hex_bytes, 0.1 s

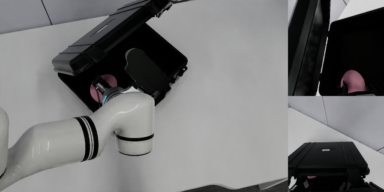R 39 525 440, -22 95 23, 71 0 70, 22. L -89 700 340, -24 78 58, 70 55 -45, 42. Camera 824, 0 91 41, 100 0 0

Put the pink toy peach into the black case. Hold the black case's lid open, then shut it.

800800800800800800D187EE81184480080080083C
